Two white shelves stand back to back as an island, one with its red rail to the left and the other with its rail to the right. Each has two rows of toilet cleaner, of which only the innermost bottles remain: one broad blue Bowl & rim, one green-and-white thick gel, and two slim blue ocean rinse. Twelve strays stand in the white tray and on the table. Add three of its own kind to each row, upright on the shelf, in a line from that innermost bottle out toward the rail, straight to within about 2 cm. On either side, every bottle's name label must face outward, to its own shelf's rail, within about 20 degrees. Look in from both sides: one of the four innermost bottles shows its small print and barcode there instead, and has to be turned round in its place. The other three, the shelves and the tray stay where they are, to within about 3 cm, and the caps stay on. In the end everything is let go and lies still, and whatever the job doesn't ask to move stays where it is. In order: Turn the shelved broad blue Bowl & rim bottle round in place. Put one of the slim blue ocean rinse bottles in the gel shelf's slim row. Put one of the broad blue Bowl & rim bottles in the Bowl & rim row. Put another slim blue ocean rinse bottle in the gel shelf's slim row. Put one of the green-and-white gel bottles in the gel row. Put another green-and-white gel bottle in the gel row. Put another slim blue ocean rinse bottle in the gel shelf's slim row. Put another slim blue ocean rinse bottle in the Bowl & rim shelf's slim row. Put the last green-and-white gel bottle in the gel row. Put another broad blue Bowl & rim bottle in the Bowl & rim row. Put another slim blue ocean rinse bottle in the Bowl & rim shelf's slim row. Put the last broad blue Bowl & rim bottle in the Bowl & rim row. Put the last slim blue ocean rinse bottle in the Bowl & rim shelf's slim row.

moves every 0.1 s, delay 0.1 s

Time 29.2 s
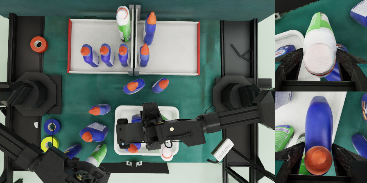C588 R509669225486599497490502600039 L459661186495598481405502532045

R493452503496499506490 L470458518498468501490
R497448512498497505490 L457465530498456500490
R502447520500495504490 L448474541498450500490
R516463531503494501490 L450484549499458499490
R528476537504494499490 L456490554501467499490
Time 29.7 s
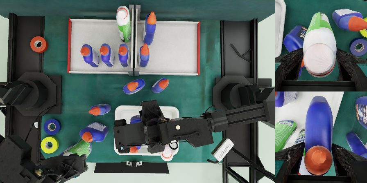C588 R510654229486599495482503598039 L442647199506598481405499467045

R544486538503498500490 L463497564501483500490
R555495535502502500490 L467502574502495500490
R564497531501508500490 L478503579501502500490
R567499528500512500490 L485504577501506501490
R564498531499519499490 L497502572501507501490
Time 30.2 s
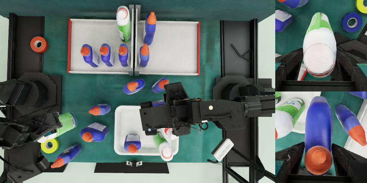C588 R534654242490600498487500599039 L429646229507598483407500462045

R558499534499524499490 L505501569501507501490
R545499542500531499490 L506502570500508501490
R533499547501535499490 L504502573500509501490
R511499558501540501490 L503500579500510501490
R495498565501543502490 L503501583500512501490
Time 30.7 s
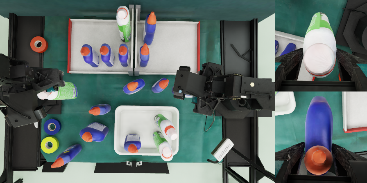C588 R551653258492600502527501596039 L431646257504598482402500478045

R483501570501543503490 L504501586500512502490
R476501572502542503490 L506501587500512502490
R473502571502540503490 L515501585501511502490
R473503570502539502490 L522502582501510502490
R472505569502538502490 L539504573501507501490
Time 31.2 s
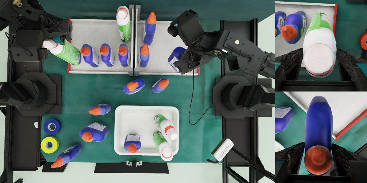C588 R542657289495600508584500554039 L437647298499598481400500501045

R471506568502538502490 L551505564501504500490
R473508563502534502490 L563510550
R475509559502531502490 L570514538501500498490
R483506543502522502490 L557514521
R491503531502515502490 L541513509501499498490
